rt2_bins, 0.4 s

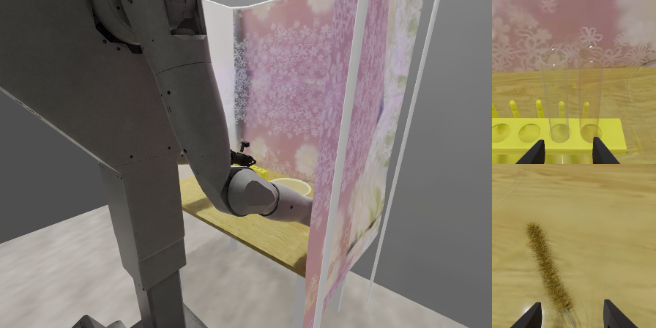R 645 -361 41, 88 10 -47, 11 -99 0, 40. L 711 161 150, 93 -15 -34, -16 -99 0, 31. Base. Camera -281 -678 610, 70 63 -34, 67 -74 0

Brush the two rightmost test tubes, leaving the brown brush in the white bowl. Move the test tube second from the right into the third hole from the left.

0 129 129 126 128 128 129 141 130 130 127 129 128 129 171 128 128 128
